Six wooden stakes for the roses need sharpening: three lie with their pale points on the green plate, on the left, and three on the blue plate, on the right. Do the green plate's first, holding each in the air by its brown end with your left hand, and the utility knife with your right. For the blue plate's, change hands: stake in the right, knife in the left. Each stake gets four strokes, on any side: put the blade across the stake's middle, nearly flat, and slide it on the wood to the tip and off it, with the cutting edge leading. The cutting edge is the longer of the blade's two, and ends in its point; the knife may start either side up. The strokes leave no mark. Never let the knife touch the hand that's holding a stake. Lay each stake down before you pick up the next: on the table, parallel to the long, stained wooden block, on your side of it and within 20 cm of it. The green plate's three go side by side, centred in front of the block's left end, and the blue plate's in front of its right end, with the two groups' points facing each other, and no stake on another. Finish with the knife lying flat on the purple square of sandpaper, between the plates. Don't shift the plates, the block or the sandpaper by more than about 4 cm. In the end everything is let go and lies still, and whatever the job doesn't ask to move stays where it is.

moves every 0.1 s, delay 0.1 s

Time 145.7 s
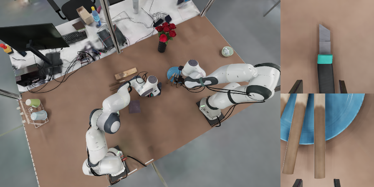C573 R598812370497599489597500476041e669668319 L526820350500600500489500401049e447707271

L507517503
L507518504500498500500
L507518505500497500500
L508518506501497500500
L507517507
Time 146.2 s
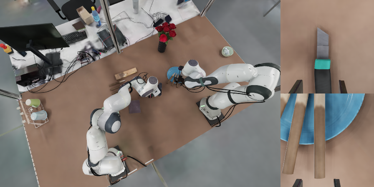C573 R598812370497599489597500476041e669668319 L527823349500600499492499400049e448708272

L508517507501498501500
L507518508501498501500
L507519509501497501500
L507518510
L507518510
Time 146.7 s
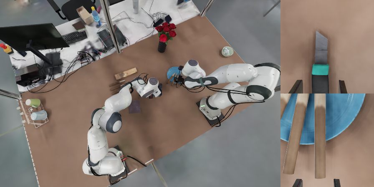C573 R598812370497599489597500476041e668668319 L528826348501600499495499400049e449710273

L506519510
L506519510
L506518510
L505519510
L505519511
